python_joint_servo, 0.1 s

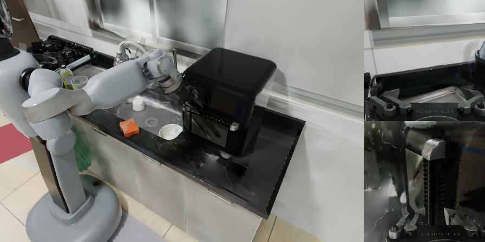R joints -10 -28 -23 98 -2 6 -61, 330 -723 369, 47 -35 -81, 86 -1 50, 30. L joints 110 -62 -77 -135 -42 34 24, 418 342 294, 93 -26 -27, -27 -96 -2, 102. Camera -348 -1084 989, 62 41 -67, 54 -84 -1
right.servo_j([-0.167, -0.494, -0.400, 1.719, -0.036, 0.107, -1.066])
right.gripper.move(0.030)
left.servo_j([1.914, -1.074, -1.339, -2.352, -0.725, 0.588, 0.427])
left.gripper.move(0.102)

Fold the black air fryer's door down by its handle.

right.servo_j([-0.170, -0.485, -0.426, 1.719, -0.046, 0.097, -1.039])
